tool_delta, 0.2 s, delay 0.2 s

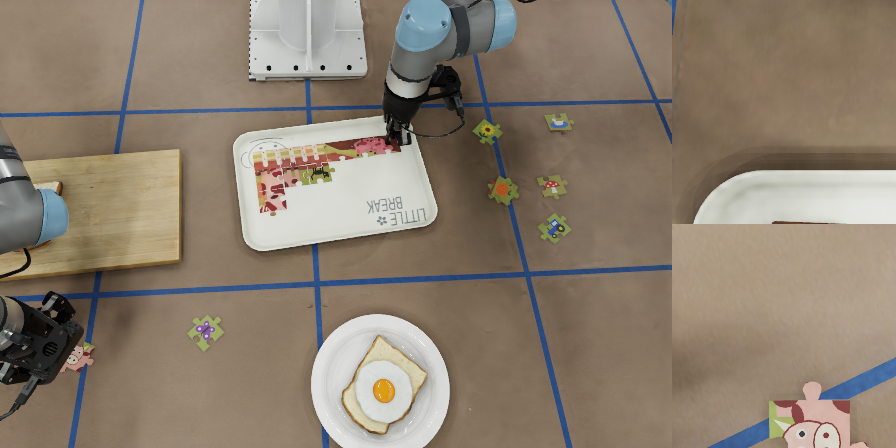R -419 812 133, -1 100 0, -38 0 -93, 54. L 159 811 563, 0 100 0, 19 0 -98, 0. Camera 828, 5 91 41, 100 -5 0

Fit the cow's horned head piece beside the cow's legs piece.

R499501505500500501501 L502500501500501500500
